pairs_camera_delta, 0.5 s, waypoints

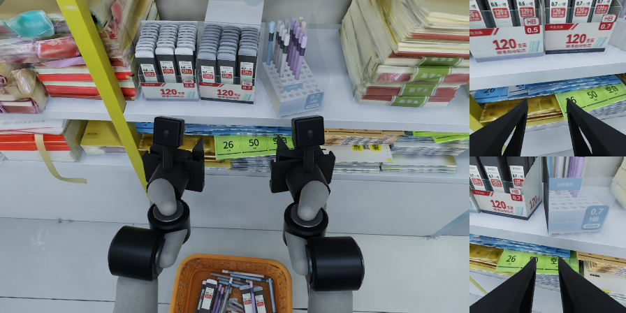R 95 -28 582, -16 -64 75, 99 -14 8, 25. L -87 -27 607, 18 -63 76, 98 16 -11, 45. Base. Camera 1078, 0 -56 -83

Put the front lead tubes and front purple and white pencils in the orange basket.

R: position x=+8 y=-88 z=-46 rotation rx=+10.0 ry=-3.3 rz=-1.6 grip=+1 | L: position x=+27 y=-81 z=-52 rotation rx=+8.3 ry=+0.8 rz=-1.9 grip=+1 | base forward=+0 left=+0 turn_left=+0.0
